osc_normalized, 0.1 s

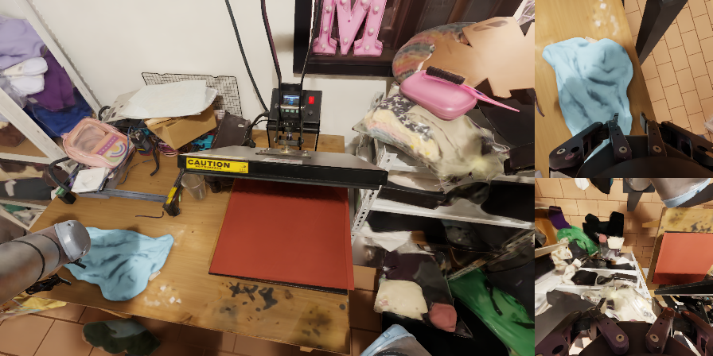R 368 -368 434, 47 -1 -88, 2 100 -1, 87. L 241 602 53, 2 -1 -100, -95 32 -2, 45. Camera 73 1 752, 61 11 -78, 11 -99 -5

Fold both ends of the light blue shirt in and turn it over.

[0.000, 0.000, 0.000, 0.000, 0.000, 0.000, -0.99, 0.000, 0.001, 0.035, 0.000, 0.000, 0.000, -0.14]
